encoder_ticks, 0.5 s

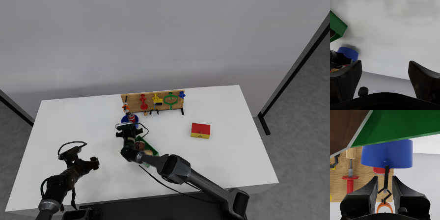R joints 53 161 -124 93 -49 -70, 466 146 99, 93 7 -35, -9 100 -4, 22. L joints 1 53 -22 -1 28 -9, 223 309 202, 57 -1 -82, -17 98 -13, 72. Camera -89 -33 1042, 56 -3 -83, -8 -100 -2
2654,3877,635,3104,1495,1252,22,2058,2649,1801,2039,2367,1945,72

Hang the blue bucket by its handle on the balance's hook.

2681,3786,790,3070,1485,1329,24,2058,2649,1801,2039,2367,1945,72
